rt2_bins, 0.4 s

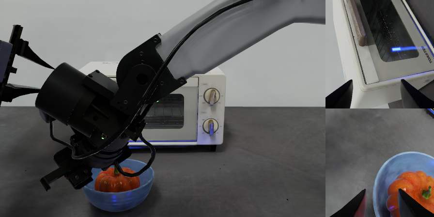R 146 144 97, 66 35 -66, 64 -72 26, 28. L 326 258 210, 56 -74 -38, -24 29 -93, 45. Camera -343 30 339, 96 -2 -28, -2 -100 0

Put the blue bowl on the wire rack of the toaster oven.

0 141 136 99 128 128 128 173 128 128 128 128 128 128 125
